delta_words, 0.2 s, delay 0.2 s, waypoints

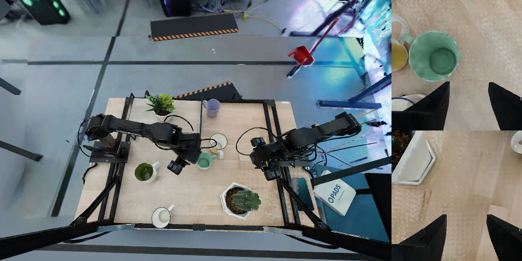R 280 749 168, -30 95 -13, -22 6 97, 36. L -20 744 183, 36 91 -19, -55 4 -84, 36. Camera 932, 0 91 41, 100 0 0

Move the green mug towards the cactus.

R left 57 down 9 tipaway 4 ccw 8 open 5 L left 39 up 3 near 36 tipnear 1 tipright 2 open 1
